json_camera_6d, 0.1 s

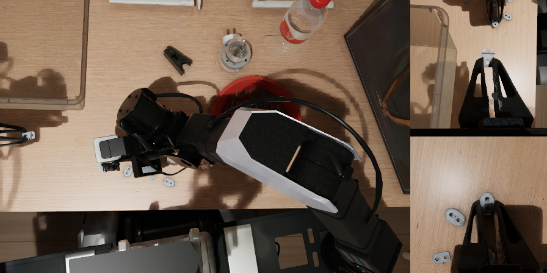R -156 33 824, -66 21 72, -19 -98 10, 13. L -276 -2 654, 66 3 75, 8 99 -10, 8. Camera 850, 8 -11 -99
{"right": {"position": [-0.156, 0.033, 0.824], "rotation": [-0.726, 0.069, -0.684, -0.192, -0.976, 0.105], "gripper": 0.013}, "left": {"position": [-0.276, -0.002, 0.654], "rotation": [0.750, -0.126, -0.650, 0.078, 0.992, -0.102], "gripper": 0.008}}

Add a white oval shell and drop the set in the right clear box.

{"right": {"position": [-0.157, 0.031, 0.820], "rotation": [-0.719, 0.071, -0.691, -0.190, -0.977, 0.097], "gripper": 0.008}, "left": {"position": [-0.276, -0.002, 0.654], "rotation": [0.751, -0.125, -0.648, 0.078, 0.992, -0.101], "gripper": 0.003}}
